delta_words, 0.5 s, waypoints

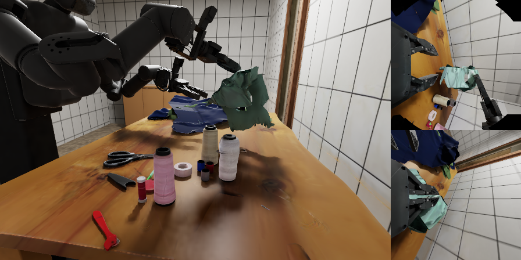R 154 -7 780, 81 40 43, 47 1 -88, 9. L 34 111 936, 80 32 -51, -54 0 -84, 64. Camera 296, 0 28 96, 100 -1 0

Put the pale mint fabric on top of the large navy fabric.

R down 3 away 7 tipnear 1 close 9 L left 1 down 2 near 11 cw 1 open 1
